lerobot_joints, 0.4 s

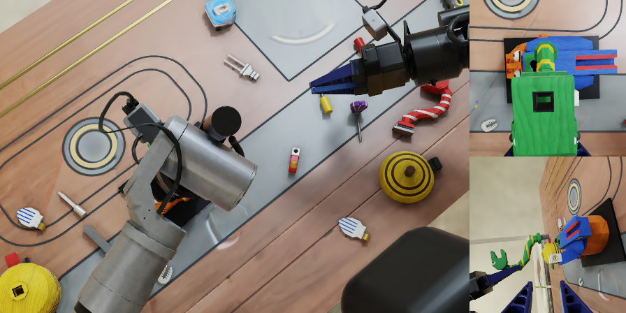R joints -10 -71 -3 -97 -141 54 -75, 435 -233 198, 54 81 -23, -10 -21 -97, 26. L joints -107 47 -62 -88 87 94 17, 456 43 216, 37 -4 -93, 6 -100 7, 18. Camera 142 183 1201, 26 -21 -94, -63 -78 0
{"right_j1.pos": -10.5, "right_j2.pos": -71.2, "right_j3.pos": -3.5, "right_j4.pos": -97.4, "right_j5.pos": -140.8, "right_j6.pos": 53.8, "right_j7.pos": -74.5, "right_grip.pos": 25, "left_j1.pos": -107.5, "left_j2.pos": 46.7, "left_j3.pos": -62.5, "left_j4.pos": -88.3, "left_j5.pos": 87.0, "left_j6.pos": 94.1, "left_j7.pos": 17.0, "left_grip.pos": 17}

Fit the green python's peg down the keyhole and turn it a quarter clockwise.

{"right_j1.pos": -3.0, "right_j2.pos": -68.6, "right_j3.pos": -9.4, "right_j4.pos": -98.1, "right_j5.pos": -141.1, "right_j6.pos": 53.2, "right_j7.pos": -79.4, "right_grip.pos": 24, "left_j1.pos": -110.9, "left_j2.pos": 46.0, "left_j3.pos": -68.0, "left_j4.pos": -83.0, "left_j5.pos": 92.4, "left_j6.pos": 93.4, "left_j7.pos": 20.4, "left_grip.pos": 0}
